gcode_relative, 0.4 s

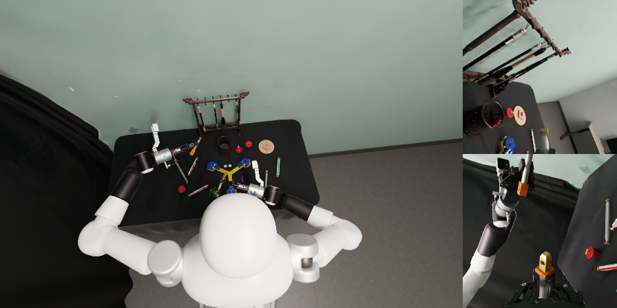R 364 46 212, 33 94 5, 28 -5 -96, 12. L 537 172 299, 47 -84 -28, -27 -44 86, 12. Camera 0 -2 1267, 44 0 -90, -5 -100 -2

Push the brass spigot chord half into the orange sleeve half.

T1 G91 G1 X-15.9 Y-2.2 Z8.7 A7.4 B-0.3 C-0.1 S0.0
T2 G91 G1 X-31.7 Y-36.4 Z10.6 A-9.6 B4.8 C-1.9 S0.0
